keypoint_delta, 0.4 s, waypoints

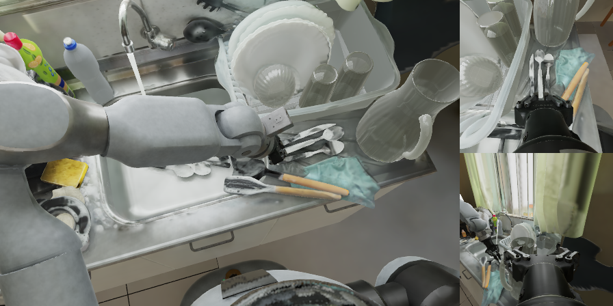R 523 524 368, -69 27 67, 70 -2 72, 102. L 143 822 337, 45 86 22, 36 5 -93, 15. Camera 977, 0 93 37, 100 0 0

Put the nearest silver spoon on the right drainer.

L500508503506501488494499516
